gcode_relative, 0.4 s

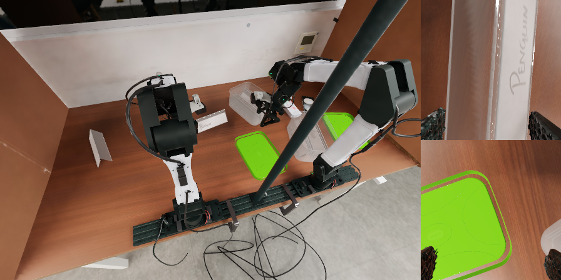R 293 -122 137, 8 44 -90, 96 -27 -5, 82. L 326 179 124, 4 -42 -91, -97 -24 7, 61. Camera -168 234 667, 59 -16 -79, -26 -96 0

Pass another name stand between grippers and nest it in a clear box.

T1 G91 G1 X13.5 Y17.9 Z-0.9 A0.6 B-1.2 C6.4 S82.3
T2 G91 G1 X-4.1 Y-26.8 Z3.2 A0.1 B-0.2 C-5.9 S57.5
